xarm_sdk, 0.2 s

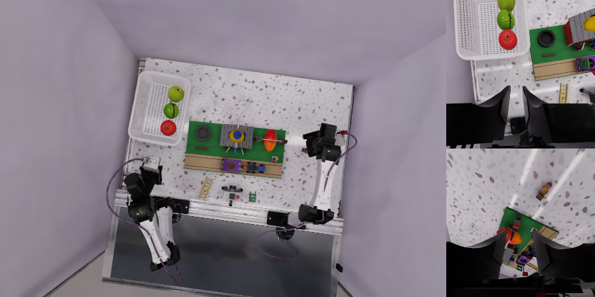R 396 -312 179, 25 -11 -96, -89 -42 -18, 50. L 205 338 238, 75 -9 -65, -12 -99 -1, 25. Camera 274 52 1429, 4 1 -100, 13 -99 -1
right.set_servo_cartesian([395.7, -311.7, 179.4, -169.5, -11.8, -66.6])
right.set_gripper_position(490)
left.set_servo_cartesian([205.0, 337.9, 237.9, -179.6, -49.3, -7.3])
left.set_gripper_position(250)

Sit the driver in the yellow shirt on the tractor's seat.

right.set_servo_cartesian([377.1, -344.0, 142.7, -174.2, 6.8, -83.8])
left.set_servo_cartesian([204.9, 338.0, 237.7, -179.5, -49.2, -7.3])
left.set_gripper_position(249)
